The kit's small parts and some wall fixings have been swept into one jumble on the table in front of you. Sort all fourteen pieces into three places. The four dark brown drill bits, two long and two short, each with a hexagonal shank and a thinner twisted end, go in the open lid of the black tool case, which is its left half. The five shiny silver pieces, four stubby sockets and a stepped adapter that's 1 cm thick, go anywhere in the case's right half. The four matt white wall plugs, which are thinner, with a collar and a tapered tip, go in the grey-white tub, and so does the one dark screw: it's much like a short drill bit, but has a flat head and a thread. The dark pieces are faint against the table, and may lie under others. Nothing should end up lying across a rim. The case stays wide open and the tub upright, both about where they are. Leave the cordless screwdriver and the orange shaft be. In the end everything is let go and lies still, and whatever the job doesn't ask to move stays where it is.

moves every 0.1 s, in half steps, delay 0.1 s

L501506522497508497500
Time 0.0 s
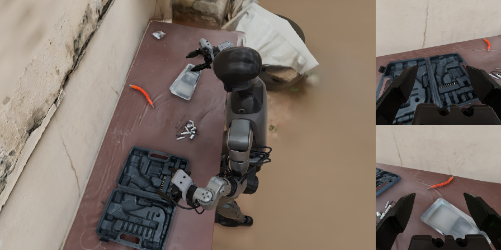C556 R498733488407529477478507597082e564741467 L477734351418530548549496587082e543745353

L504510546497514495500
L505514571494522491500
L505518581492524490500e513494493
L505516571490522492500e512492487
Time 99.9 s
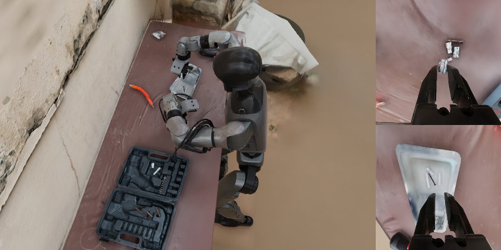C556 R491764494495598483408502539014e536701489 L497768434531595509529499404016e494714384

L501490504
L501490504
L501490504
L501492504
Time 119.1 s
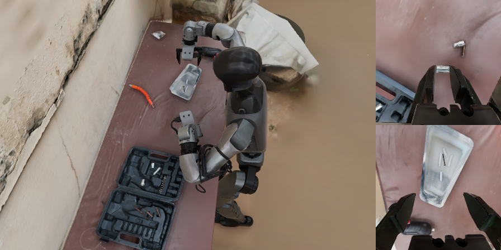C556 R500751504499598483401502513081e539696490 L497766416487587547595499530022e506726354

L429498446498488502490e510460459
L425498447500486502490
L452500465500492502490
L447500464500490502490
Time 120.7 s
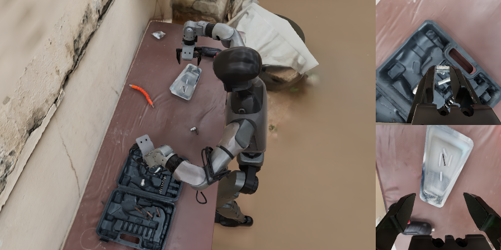C556 R500751504499598483401502513081e539696490 L458764385476587543586498552022e507713344

L446512450497488503490
L442512447497486503490
L451526453496486501490
L460540457496484501490
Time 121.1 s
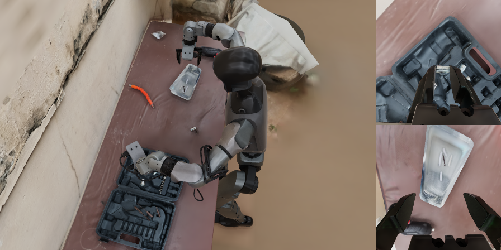C556 R500751504499598483401502513081e539696490 L450766379473587542582498557022e505714347

L472542467496488501490
L482536473495492503490
L492524481494496501514
L496512489496498501508
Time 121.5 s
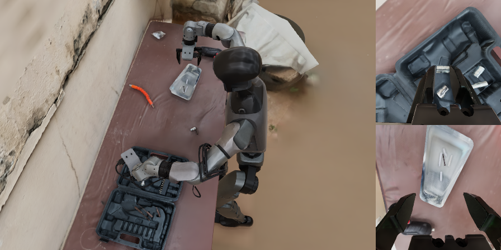C556 R500751504499598483401502513081e539696490 L447773376471587541579498561023e503717350

L497504488496498501506
L498502490
L498502492
L498500492
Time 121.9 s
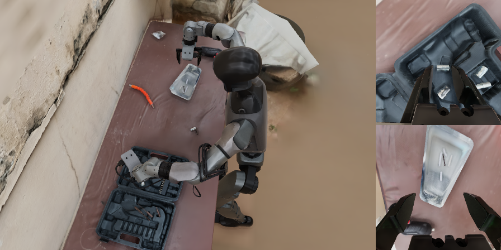C556 R500751504499598483401502513081e539696490 L446773376471587540579498562030e503717350

L498498492
L500494492
L504480489
L508466488
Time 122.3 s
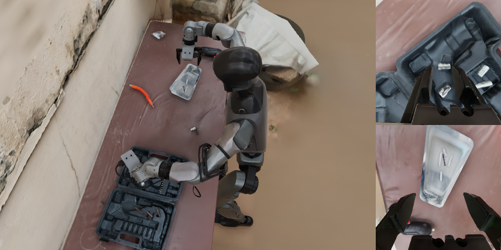C556 R500751504499598483401502513081e539696490 L447772374470587538579500562030e504716349

L508452490
L509446496
L508462500e508492488
L505482505e505504495
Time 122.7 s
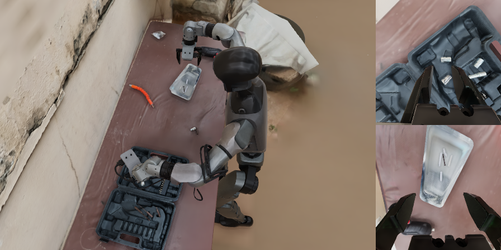C556 R500751504499598483401502513081e539696490 L448766371470588537578501562030e505713346

L499492506
L497494505
L501496504
L501498504
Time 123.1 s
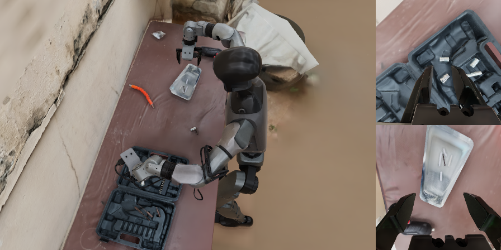C556 R500751504499598483401502513081e539696490 L448764372470587538578500562030e506714346

hold
hold
hold
L519502514500504500500
L537502531
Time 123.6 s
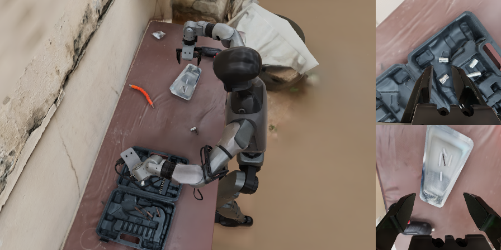C556 R500751504499598483401502513081e539696490 L449764372470588538579500562030e507714345

L555500547502508502500
L562496558505508503500
L554494552505508503500
L555492554505508503500
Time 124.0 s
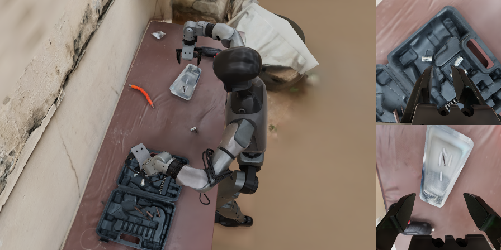C556 R500751504499598483401502513081e539696490 L459766380472587540582500558030e510715342

L556494551504508501500
L550496544504508501500
L552496544504508501500
L557498547504508501500
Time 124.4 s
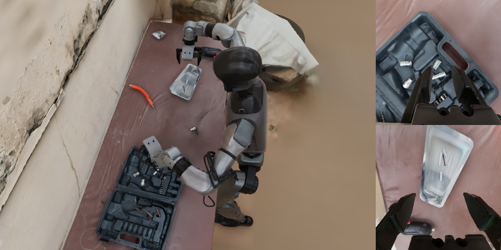C556 R500751504499598483401502513081e539696490 L467765387472586542584500554030e512716341

L547500539504506499500
L550500544504508499500e508528507
L557502547502508500500e506536511
L547500537502508500500
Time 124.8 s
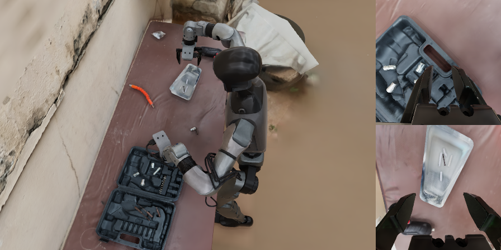C556 R500751504499598483401502513081e539696490 L475766394474586544586500551030e514719341

L544498533502508502500
L551504538502508500500
L566506549503512497500
L565506547503512497500
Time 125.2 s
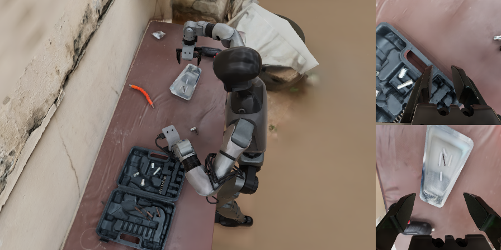C556 R500751504499598483401502513081e539696490 L483766401474585547588501547030e515725343

L562506542502512498500
L564508541502514498500
L563510538502514498500
L561510536502514498500
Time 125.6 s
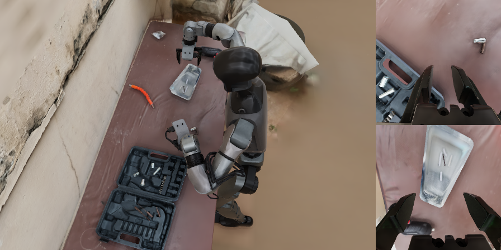C556 R500751504499598483401502513081e539696490 L492766409476583550591502541030e514730347

L559510534501514496500e495510515
L556510533501516496500e493508514
L554510531503516495500
L551510530503514495500
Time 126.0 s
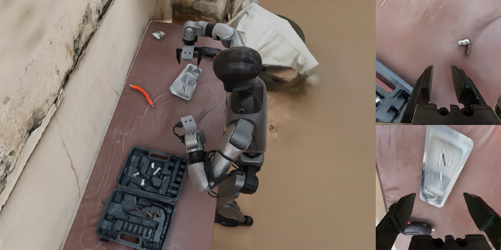C556 R500751504499598483401502513081e539696490 L499767414479583552594502535030e514732350

L545508527503514497500
L542508524503512497500
L532506514502510498500
L527506513502510498500e495498505
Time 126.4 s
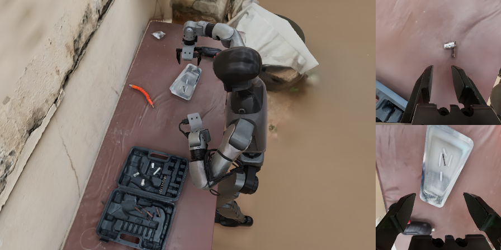C556 R500751504499598483401502513081e539696490 L504768419483582555596500529030e514735353

L525506511500510498500e493496504
L525504513502510498500
L527504511502510498500
L525504511503510497500
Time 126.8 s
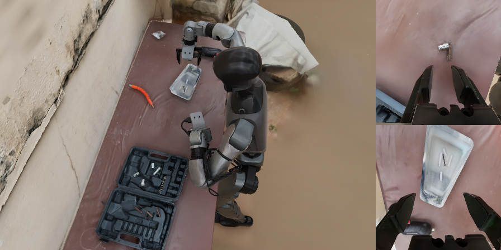C556 R500751504499598483401502513081e539696490 L507768420485582556597501525030e513734354

L523502511503510497500
L521502512502508498500
L523502511502506498500
L520504506
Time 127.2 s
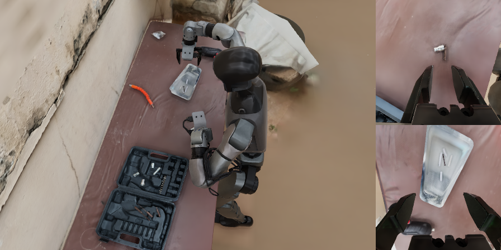C556 R500751504499598483401502513081e539696490 L508768422487581558598501521030e513735354

L516506501
L515504501
L513502501
L513502501
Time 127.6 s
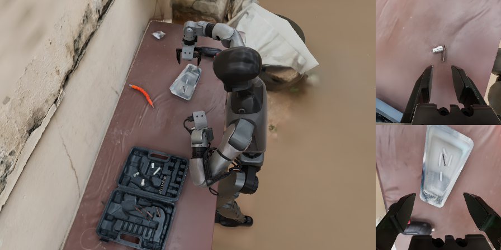C556 R500751504499598483401502513081e539696490 L509769422487581558598501521030e513735355

L515502501
L513502501
L508500500
L504500501
hold
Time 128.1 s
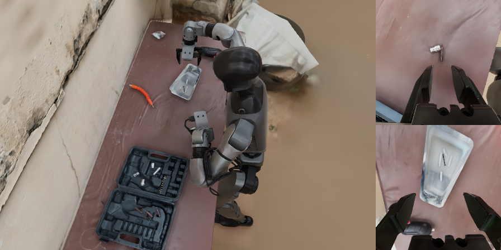C556 R500751504499598483401502513081e539696490 L510769423488581558598501520030e513736355

hold
L499508515500502498487
L496516529500500498487
L489524535500500500492
L484530530
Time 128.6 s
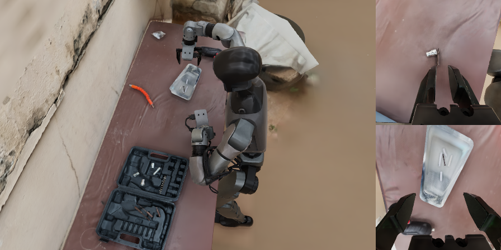C556 R500751504499598483401502513081e539696490 L511771427491580559598498518018e513737358

L485532517
L490532510
L490528502
L492526500
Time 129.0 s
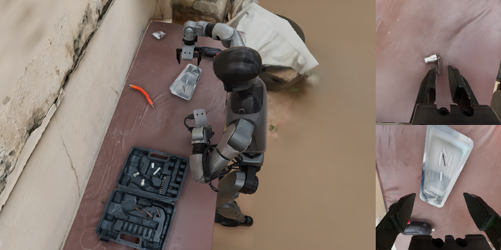C556 R500751504499598483401502513081e539696490 L511775429490581558598498519018e513738361

L491520498
L491516498
L495512497498498500483
L495508497498500500483
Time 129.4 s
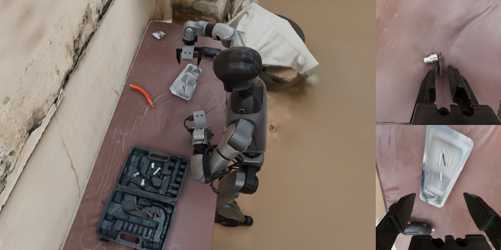C556 R500751504499598483401502513081e539696490 L510778430490580559598498519007e513739360

L493502497498500502494
L493502497498500502495
L493502497498498502495
L493502497498498502495
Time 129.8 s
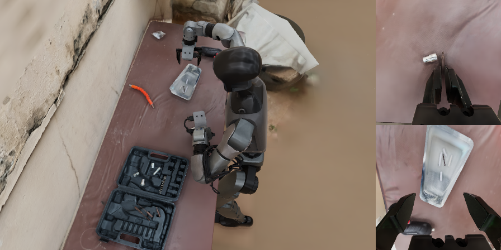C556 R500751504499598483401502513081e539696490 L510778430490580559598498519006e513739360

L493496497
L493490497
L498472490
L506454489
L509438476
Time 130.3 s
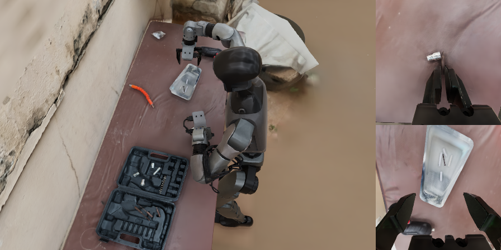C556 R500751504499598483401502513081e539696490 L509776428488581557598500520006e513738360

L510434461
L510452469
L510472490
L506490501
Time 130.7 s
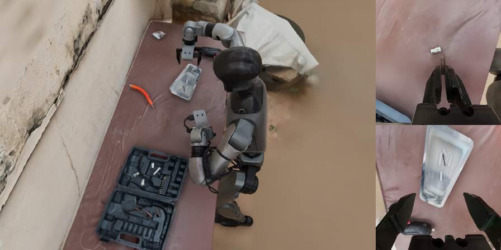C556 R500751504499598483401502513081e539696490 L510768423488581557598500520006e512736357

L502496502
L502496502
L502496502
L502496502
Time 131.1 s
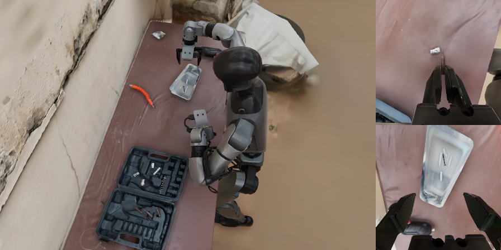C556 R500751504499598483401502513081e539696490 L510767423488581558598500520006e512736357

hold
hold
hold
hold
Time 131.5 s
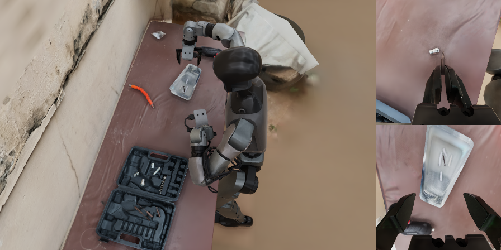C556 R500751504499598483401502513081e539696490 L510767423489581558598499520006e513735355

L490500480498496500495
L481498461498490500495
L469496439498484500495
L464492436500482500495
L457492435500482502495
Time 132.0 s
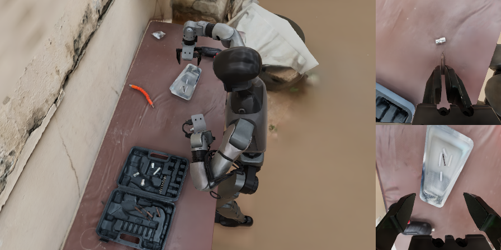C556 R500751504499598483401502513081e539696490 L508767415487583555597498526006e515732349

L458490437501484504495
L453490434501484504495
L452490430501482504495
L463490459503488505495
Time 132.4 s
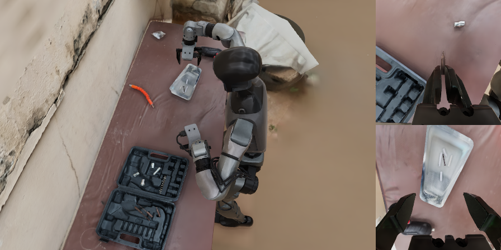C556 R500751504499598483401502513081e539696490 L502767402483584552594497535006e521722338

L460490457501488506495
L458490448501486504495
L451494423497482503495
L459490454501488506495
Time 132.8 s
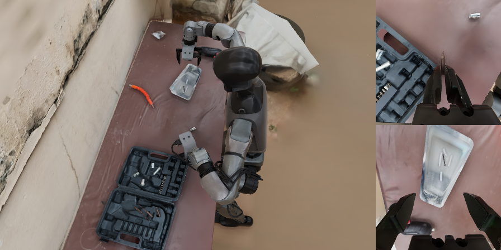C556 R500751504499598483401502513081e539696490 L498766392480585549590496543006e526713333

L455488454502488508495
L455490444499488506495
L448492421495484505495
L455488452500490508495
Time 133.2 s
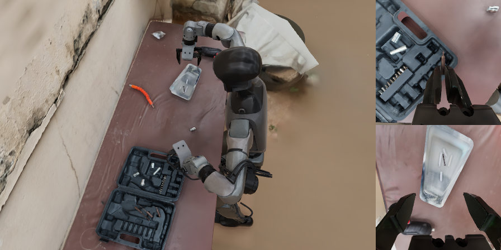C556 R500751504499598483401502513081e539696490 L493766382477585547586496551006e530704331

L453484455502488510495
L454486447501486506495
L443486426497484507495
L441476455501490512495
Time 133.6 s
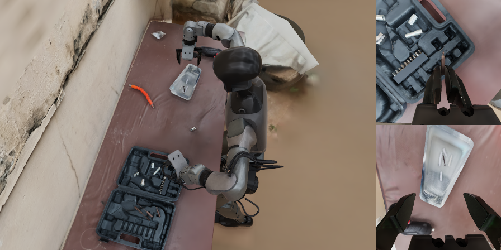C556 R500751504499598483401502513081e539696490 L488766372473586545582495557006e531698331

L459492441495490505495
L465496432494488501495
L457498413492482502495
L470498437494488501495
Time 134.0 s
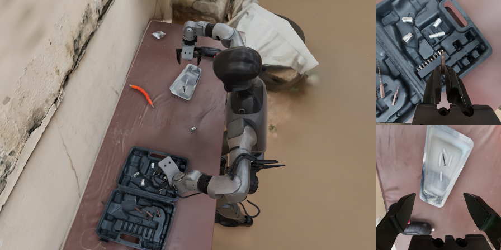C556 R500751504499598483401502513081e539696490 L481764364468585543578497563006e533699330

L470498437494488501495
L468500429494488499495
L461500412493482497495
L464510408493480495495
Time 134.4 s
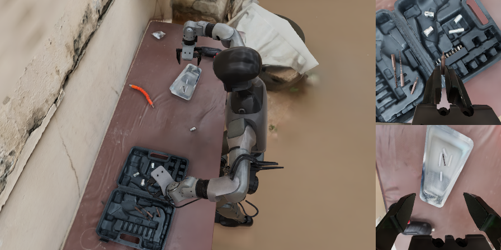C556 R500751504499598483401502513081e539696490 L474763354464584540573499568006e532700331

L475524405492476491495
L490534416491480488495
L500546424489482488495
L496552435490484490495
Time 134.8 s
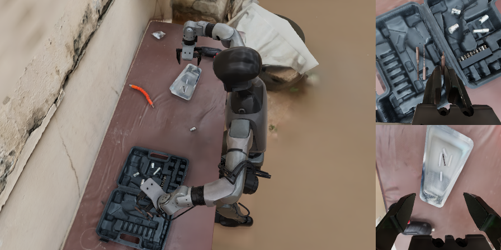C556 R500751504499598483401502513081e539696490 L468764343460584536565498576006e529706331

L500550451490488494495
L504544460490492494495
L508526472491496496514
L502510481493498497509
